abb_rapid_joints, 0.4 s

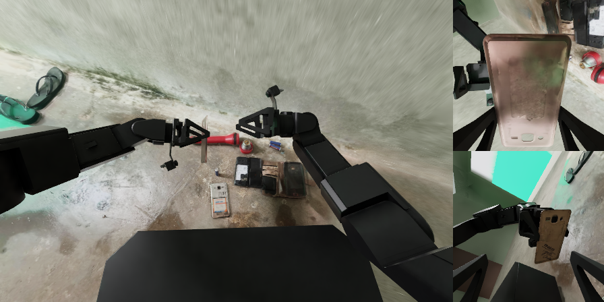R joints -25 10 22 -52 -102 46 74, 555 -27 323, 1 100 3, 50 2 -87, 95. L joints 48 -33 -90 57 -61 42 31, 559 84 269, 8 -94 -32, 40 33 -86, 68. Torso joints 323. Base. Camera 222 22 766, 49 -1 -87, -3 -100 -1
T_ROB_R: MoveAbsJ [-24.7,9.6,22.0,-52.4,-101.6,45.8,74.2], vmax, fine, tool0;
T_ROB_R: g_MoveTo 94.6;
T_ROB_L: MoveAbsJ [48.1,-33.2,-90.5,57.2,-60.6,41.7,31.4], vmax, fine, tool0;
T_ROB_L: g_MoveTo 68.0;
Set_torso [322.9];
Set_base [0.0,0.0,0.0];

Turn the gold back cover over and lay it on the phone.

T_ROB_R: MoveAbsJ [-24.7,15.3,24.1,-55.9,-106.6,44.3,75.9], vmax, fine, tool0;
T_ROB_R: g_MoveTo 95.2;
T_ROB_L: MoveAbsJ [49.1,-36.9,-94.8,68.2,-66.0,21.9,25.6], vmax, fine, tool0;
T_ROB_L: g_MoveTo 61.5;
